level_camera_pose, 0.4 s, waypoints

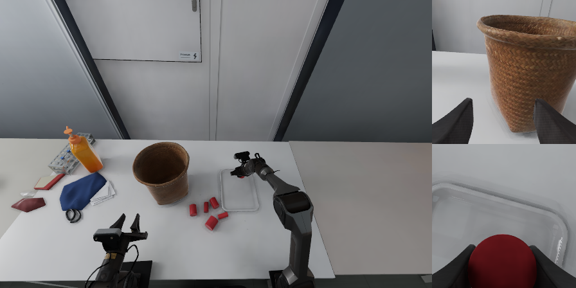R 169 819 552, -13 90 42, 95 -1 30, 45. L -302 685 250, 0 15 99, 100 -4 1, 53. Camera 897, 2 73 68, 100 -3 0
R542705388487590542595499530045 L425671312500515599600496501053

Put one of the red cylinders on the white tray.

R543716391487590541596501529000 L425671312500515599600496501054
